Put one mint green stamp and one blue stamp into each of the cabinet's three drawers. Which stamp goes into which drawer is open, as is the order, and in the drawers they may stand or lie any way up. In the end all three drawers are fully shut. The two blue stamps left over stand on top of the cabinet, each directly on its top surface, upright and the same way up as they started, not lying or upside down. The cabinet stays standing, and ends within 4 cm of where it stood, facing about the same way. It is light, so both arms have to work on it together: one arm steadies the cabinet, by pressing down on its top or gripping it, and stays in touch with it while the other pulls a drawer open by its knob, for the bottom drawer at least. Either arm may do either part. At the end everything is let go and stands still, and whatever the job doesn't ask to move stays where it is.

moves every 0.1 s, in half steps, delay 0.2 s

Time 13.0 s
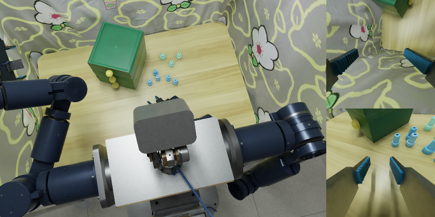C575 R486796339448563557578509561038e572749241 L381694339490583555517556419091e432679311

R501486551499502487500e485524575
R505484548498504489500e489518567
R509484543500504492500e491514559
R510484537502504492500e493510550
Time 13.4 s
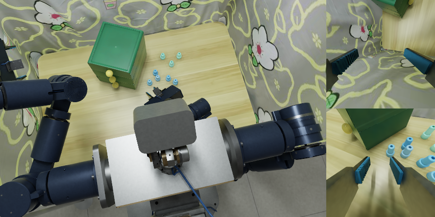C575 R485793350453568556579505561038e569755257 L381694339490583555517556419091e432679311

R508488528499504494500e493506539
R505490522499504496500e493502529
R503494513e496502516
R501498504e499500506
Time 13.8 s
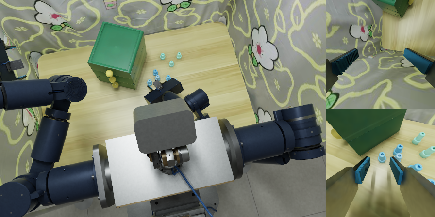C575 R487791357458571557581501558038e568757267 L381694339490583555517556419091e432679311

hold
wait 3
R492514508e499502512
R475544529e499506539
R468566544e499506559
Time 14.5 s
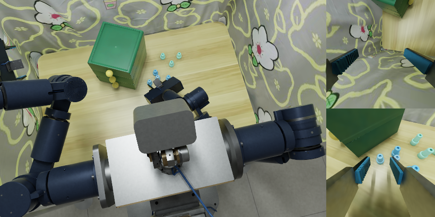C575 R487791358459571557582501558038e568758269 L381694339490583555517556419091e432679311

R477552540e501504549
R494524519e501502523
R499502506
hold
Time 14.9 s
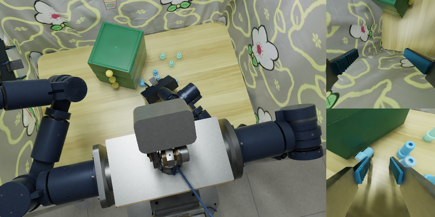C575 R482802365460572557581500558038e568759277 L381694339490583555517556419091e432679311

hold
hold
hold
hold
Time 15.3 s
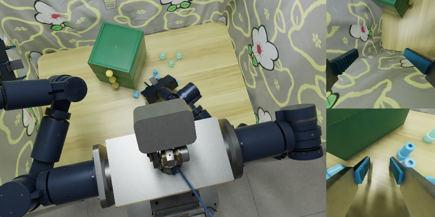C575 R482802365460572557581500558038e568759278 L381694339490583555517556419091e432679311

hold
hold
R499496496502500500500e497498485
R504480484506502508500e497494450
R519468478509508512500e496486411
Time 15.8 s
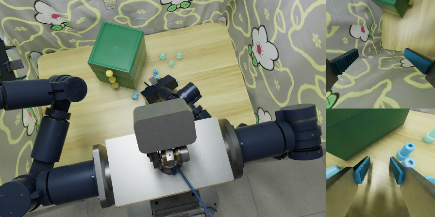C575 R482802365459571557581500558038e568758276 L381694339490583555517556419091e432679311

R543462481509514512500e494474390
R566466488511516507500e492464390
R577478495510516500500e494462406
R559492495506512499500e497472442
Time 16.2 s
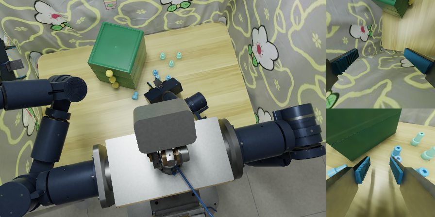C575 R488795362458563565585501553038e567755261 L381694339490583555517556419091e432679311

R526500496e499488477
R506500499
hold
hold
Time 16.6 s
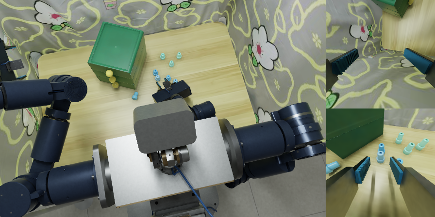C575 R497793361463561570588499548038e566751250 L381694339490583555517556419091e432679311

hold
R489512512e496506518
R473536539e499524559
R467550566e500534592
R478540561e500526580
R493514531e500510537
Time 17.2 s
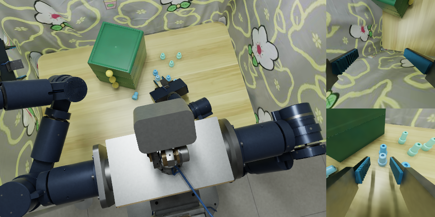C575 R493797366462561570588501547038e566753255 L381694339490583555517556419091e432679311

R500502508
hold
hold
hold
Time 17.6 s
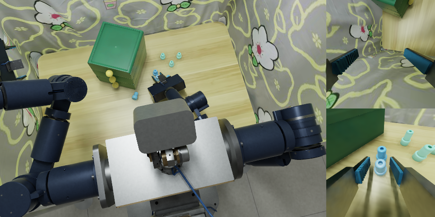C575 R491801372462560570588500547038e566756264 L381694339490583555517556419091e432679311

R500500500500500500462
R500500500498500500462
R500500500500500500480
R500500500500500500484
R500500500500500500484
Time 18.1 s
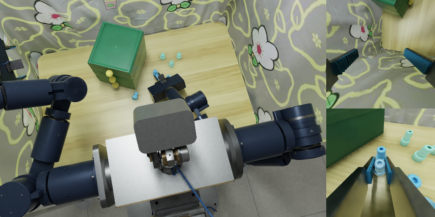C575 R492801372463560570588499547018e566756264 L381694339490583555517556419091e432679311

R500500500500500500484
R505466489
R511430480
R500406492500486500490
R485394505498472500490
